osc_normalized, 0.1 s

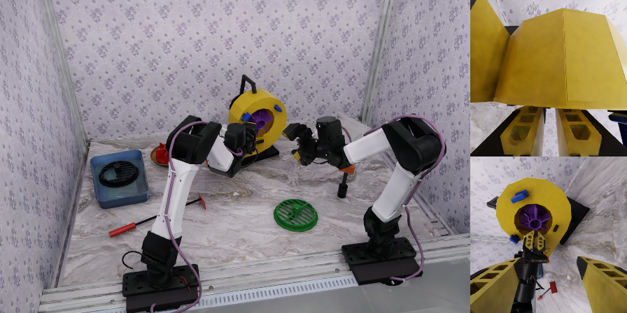R 368 -134 171, 83 46 -32, -11 -43 -90, 75. L 481 -34 164, 87 -49 -3, 4 -1 100, 12. Camera -735 226 941, 80 -13 -58, -16 -99 0

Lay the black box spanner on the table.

[0.025, 0.066, -0.033, 0.098, -0.024, -0.035, -0.62, -0.004, -0.002, -0.001, 0.000, 0.000, 0.000, 0.76]
